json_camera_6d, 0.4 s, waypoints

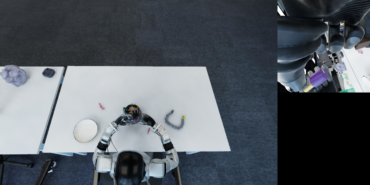R 7 183 930, -71 -23 -67, -30 -76 58, 36, tips -39 70 131, -37 120 130, -32 75 77, -47 78 73, -57 81 60. L -41 181 902, 94 22 -25, 26 -95 16, 12, tips 15 82 129, 12 108 127, 14 81 76, 29 84 75, 42 84 66. Camera 1121, 2 -48 -88
{"right": {"position": [0.007, 0.183, 0.930], "rotation": [0.642, -0.605, -0.471, -0.295, -0.762, 0.577], "gripper": 0.036, "thumb": [-0.039, 0.070, 0.131], "index": [-0.037, 0.120, 0.130], "middle": [-0.032, 0.075, 0.077], "ring": [-0.047, 0.078, 0.073], "little": [-0.057, 0.081, 0.060]}, "left": {"position": [-0.041, 0.181, 0.902], "rotation": [0.206, 0.220, 0.953, 0.262, -0.951, 0.163], "gripper": 0.012, "thumb": [0.015, 0.082, 0.129], "index": [0.012, 0.108, 0.127], "middle": [0.014, 0.081, 0.076], "ring": [0.029, 0.084, 0.075], "little": [0.042, 0.084, 0.066]}}

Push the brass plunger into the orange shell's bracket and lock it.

{"right": {"position": [0.003, 0.185, 0.929], "rotation": [0.640, -0.612, -0.465, -0.305, -0.757, 0.578], "gripper": 0.039, "thumb": [-0.039, 0.071, 0.131], "index": [-0.038, 0.119, 0.130], "middle": [-0.032, 0.075, 0.077], "ring": [-0.047, 0.078, 0.073], "little": [-0.057, 0.081, 0.060]}, "left": {"position": [-0.039, 0.185, 0.903], "rotation": [0.207, 0.231, 0.951, 0.275, -0.946, 0.170], "gripper": 0.000, "thumb": [0.015, 0.082, 0.129], "index": [0.012, 0.108, 0.127], "middle": [0.014, 0.081, 0.076], "ring": [0.029, 0.084, 0.075], "little": [0.042, 0.084, 0.066]}}
